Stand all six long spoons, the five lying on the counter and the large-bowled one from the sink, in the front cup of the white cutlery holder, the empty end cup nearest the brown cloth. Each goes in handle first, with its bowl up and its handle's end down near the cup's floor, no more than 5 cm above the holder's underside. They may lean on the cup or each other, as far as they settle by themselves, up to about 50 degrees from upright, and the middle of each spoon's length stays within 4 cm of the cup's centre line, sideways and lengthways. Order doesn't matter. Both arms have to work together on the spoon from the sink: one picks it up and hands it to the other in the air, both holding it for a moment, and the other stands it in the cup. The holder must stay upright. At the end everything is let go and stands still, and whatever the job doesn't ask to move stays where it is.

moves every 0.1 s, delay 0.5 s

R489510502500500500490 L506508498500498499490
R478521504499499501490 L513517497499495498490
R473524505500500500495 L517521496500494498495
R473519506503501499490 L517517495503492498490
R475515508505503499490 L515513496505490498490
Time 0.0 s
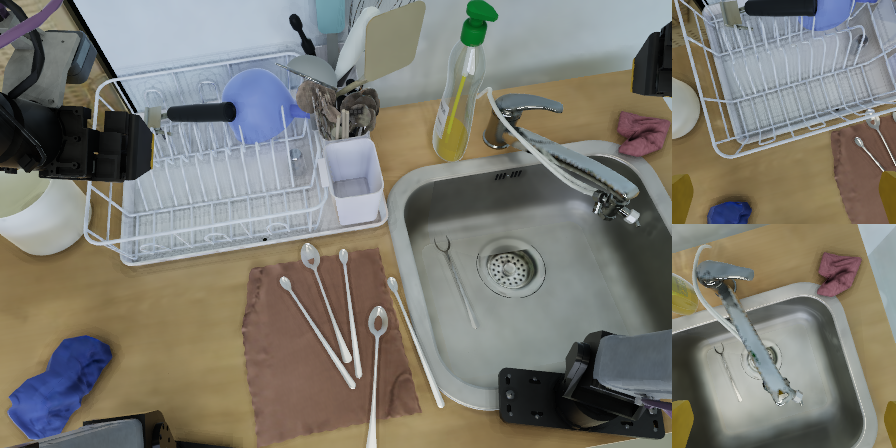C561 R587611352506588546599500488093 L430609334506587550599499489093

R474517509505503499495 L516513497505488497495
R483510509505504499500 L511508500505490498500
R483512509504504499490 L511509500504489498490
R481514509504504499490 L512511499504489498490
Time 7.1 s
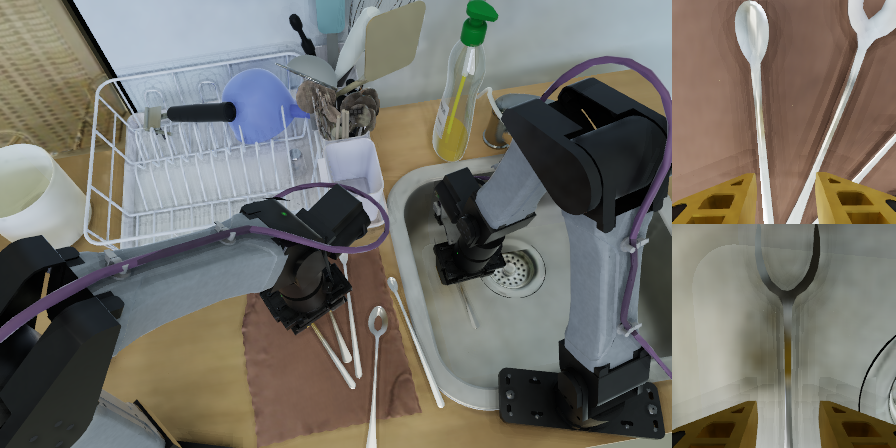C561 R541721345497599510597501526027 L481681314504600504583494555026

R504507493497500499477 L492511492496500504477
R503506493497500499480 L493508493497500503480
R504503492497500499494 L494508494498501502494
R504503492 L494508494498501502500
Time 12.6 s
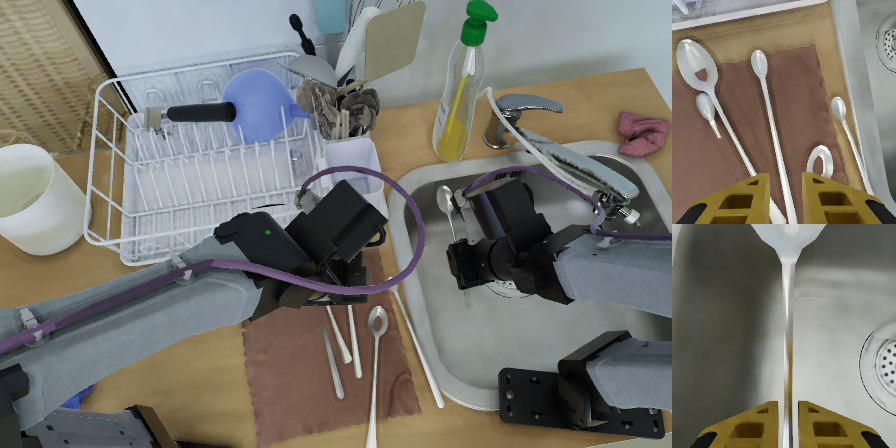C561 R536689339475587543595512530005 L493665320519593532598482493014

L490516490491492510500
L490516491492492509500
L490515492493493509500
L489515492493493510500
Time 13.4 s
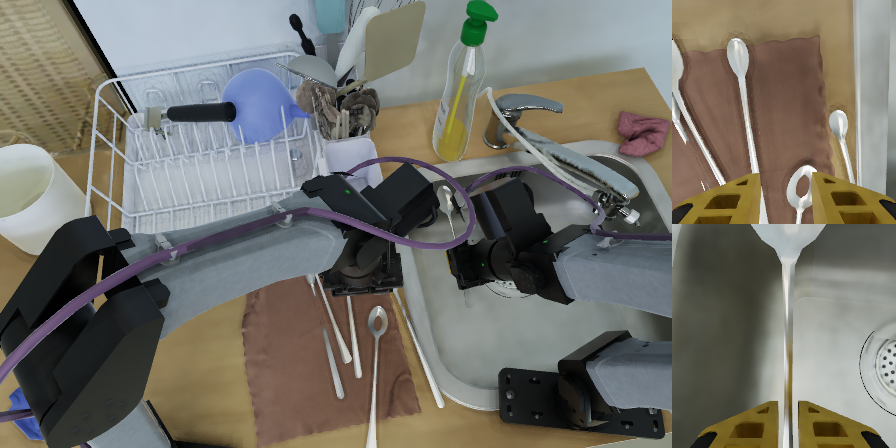C561 R536688339475587543595512530005 L499672323505598518600494506022

L484508488495497508500
L485508488495497508500
L485508489495498508500
L486507489496498507500
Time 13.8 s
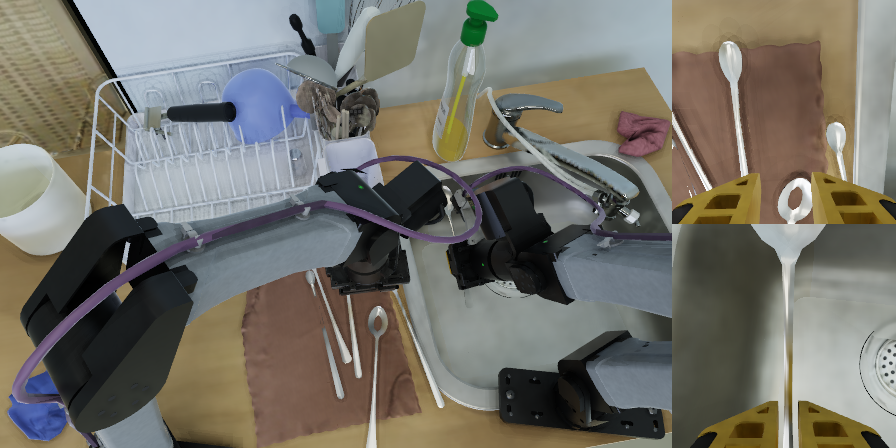C561 R536688339475587543595512530005 L500674324503599516599496509022

L489506491496499506500
L492504494498499504500
L495504496498500503500
L497502498
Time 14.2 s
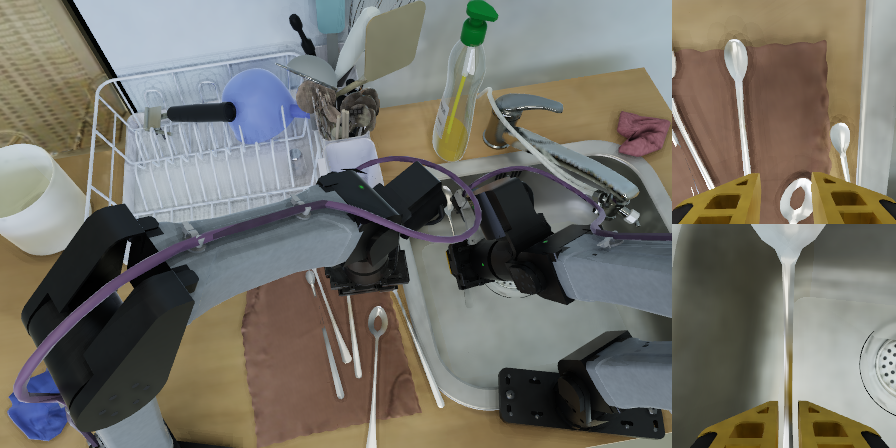C561 R536688339475587543595512530005 L499674323501599516599497511022

L499502498
L500501499
hold
hold
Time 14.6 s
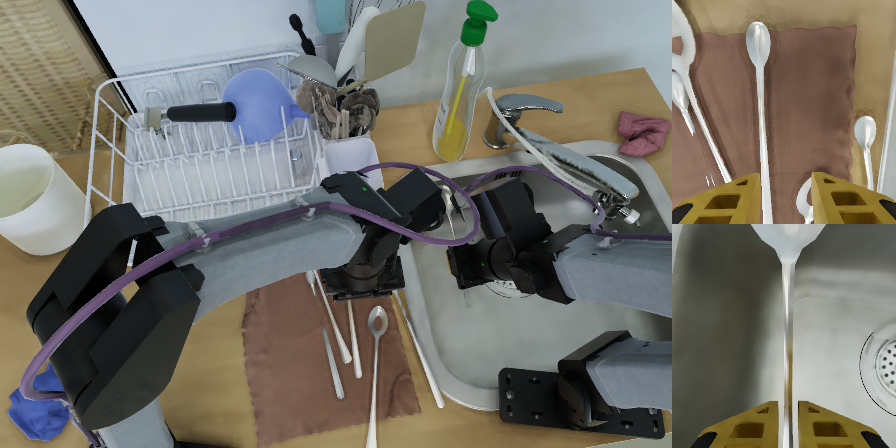C561 R536688339475587543595512530005 L497675321496599513599502512022

hold
L496507498498501502500
L493515495497501504500
L492518494496501505500
L492519494496501505500
L494517496496501505500
L495515496496501504500
L496511498498501503478
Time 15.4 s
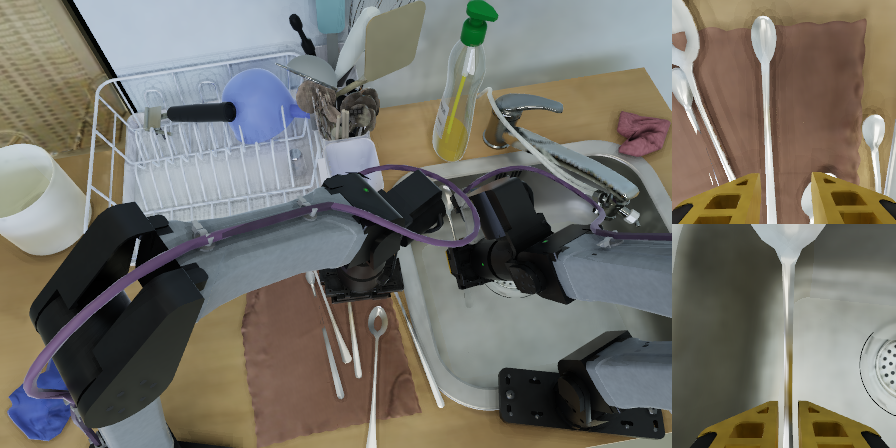C561 R536688339475587543595512530005 L496677321494599511599505512022

L497505499499501501478
L498502499500501500493
L498502499
L498502499
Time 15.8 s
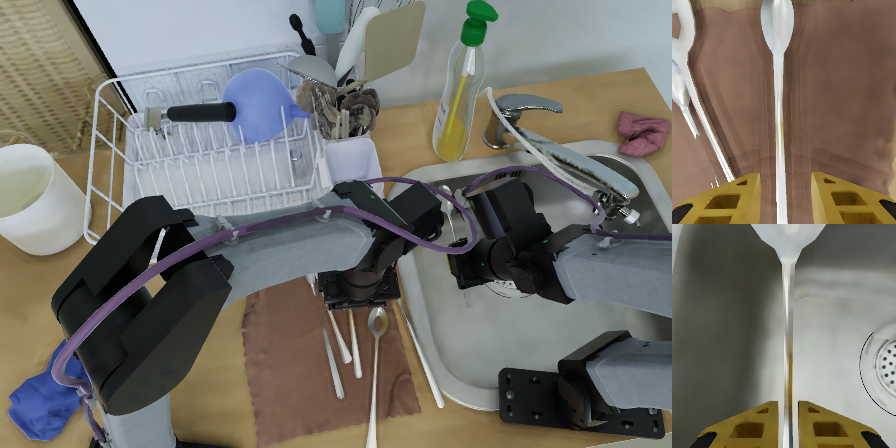C561 R536688339475587543595512530005 L494683319488599507599511512022

L498502499
L500495501501501498500
L502488503503501496500
L504478502508505493500
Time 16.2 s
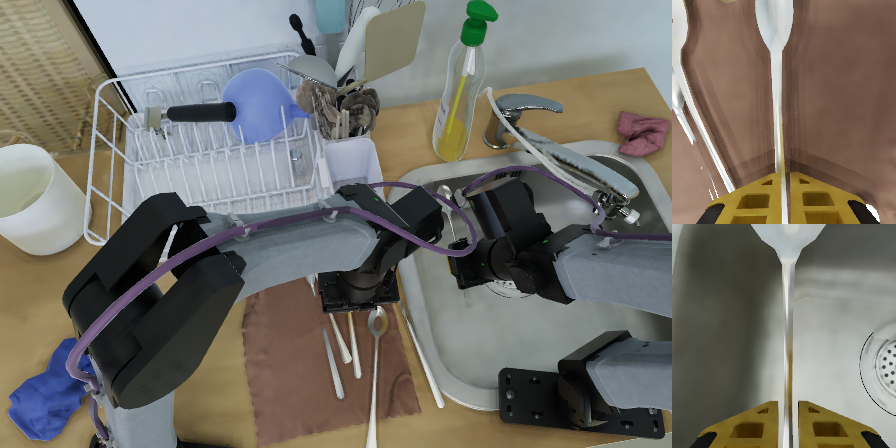C561 R536688339475587543595512530005 L494683319487599506599512512000

L505467502513509490500
L510458503518513487500
L517452507521515484500
R500494500502501502496 L520452511522516484500
R500488500504501503496 L520453513522516484500
R498481499507501505496 L520452515523517485500
R498480497507500506496 L520450517523517485500
